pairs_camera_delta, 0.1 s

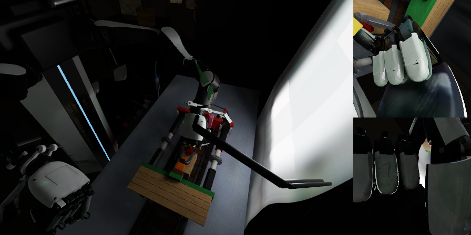R -251 243 387, 17 74 65, -91 -13 39, 0, tips 39 81 64, 39 57 67, 23 74 8, 39 72 -5, 53 72 -17. L 81 91 657, -16 44 88, -41 78 -46, 10, tips 30 -92 70, 31 -54 71, 20 -74 9, 32 -73 -5, 47 -73 -20. Camera 679, 0 -68 -73

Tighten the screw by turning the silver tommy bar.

R: position x=+0 y=+0 z=+0 rotation rx=+0.1 ry=+0.0 rz=+0.0 thumb thumb_x=+0 thumb_y=+0 thumb_z=+0 index index_x=+0 index_y=+0 index_z=+0 middle middle_x=+0 middle_y=+0 middle_z=+0 ring ring_x=+0 ring_y=+0 ring_z=+0 little little_x=+0 little_y=+0 little_z=+0 | L: position x=+13 y=+14 z=+9 rotation rx=+0.5 ry=+0.1 rz=-0.6 grip=-3 thumb thumb_x=+0 thumb_y=+0 thumb_z=+0 index index_x=+0 index_y=+0 index_z=+0 little little_x=+0 little_y=+0 little_z=+0
